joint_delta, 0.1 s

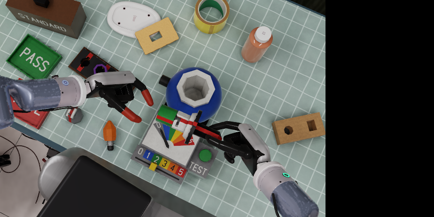R joints 44 -51 50 -101 119 27 -97, 393 -60 296, -4 100 0, 69 3 -72, 25, tips -12 73 144, -28 113 143, -27 76 81, -46 83 80, -63 89 75. L joints -26 -71 -72 -115 -73 42 83, 375 89 283, -4 -100 -5, 79 0 -62, 52, tips 14 57 146, 28 125 143, 26 80 79, 43 81 74, 61 89 69. Camera 230 -36 1109, 19 10 -98, 47 -88 0

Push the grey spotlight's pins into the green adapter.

R500500500500500500500475i500499500 L528522513522455475605506t500500500i500500500
